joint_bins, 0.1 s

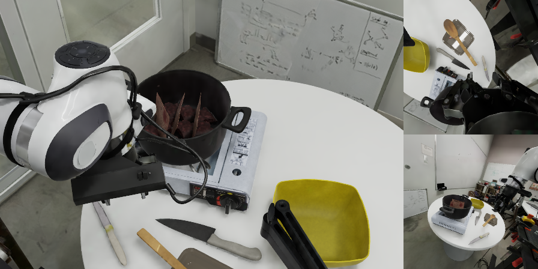R joints 12 -3 -7 -161 -4 161 -40, 391 42 234, 6 0 -100, -75 66 -4, 58. Camera 87 -369 941, 53 41 -74, 61 -79 0

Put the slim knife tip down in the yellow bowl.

128 147 134 133 127 139 123 163
